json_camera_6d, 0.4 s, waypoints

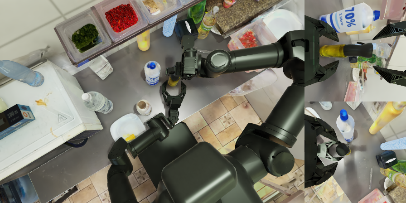R 139 -138 828, 1 -1 100, 100 6 -1, 85. L 133 -132 958, 9 -94 33, 100 9 -1, 80. Camera 1006, 0 -16 -99
{"right": {"position": [0.139, -0.138, 0.828], "rotation": [0.062, -0.998, -0.010, 0.998, 0.062, -0.011], "gripper": 0.085}, "left": {"position": [0.133, -0.132, 0.958], "rotation": [0.017, -0.330, -0.944, 0.996, 0.086, -0.012], "gripper": 0.080}}

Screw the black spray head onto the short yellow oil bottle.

{"right": {"position": [0.139, -0.148, 0.818], "rotation": [-0.311, -0.950, -0.021, 0.949, -0.312, 0.050], "gripper": 0.085}, "left": {"position": [0.135, -0.131, 0.957], "rotation": [0.019, -0.327, -0.945, 0.995, 0.095, -0.013], "gripper": 0.080}}
